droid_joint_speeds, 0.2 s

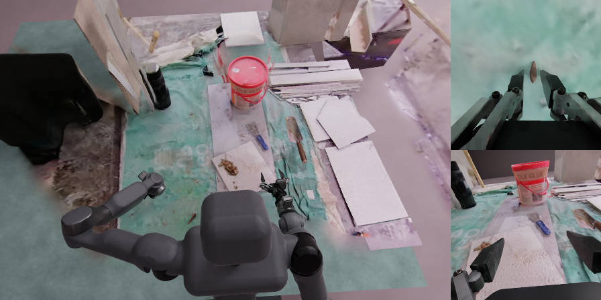R joints -101 75 34 129 13 -14 0, 419 -214 197, 95 14 -28, 15 -99 0, 88. L joints -4 -23 71 -102 -145 -5 -59, 400 389 12, 17 18 -97, 73 -68 1, 23. Camera -103 18 1442, 47 -1 -88, -5 -100 -2

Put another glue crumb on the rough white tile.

[0.00, 0.00, 0.00, 0.00, 0.00, 0.00, 0.00, 0.00, 0.00, 0.00, 0.00, 0.01, 0.00, 0.01, 0.01, 0.74]
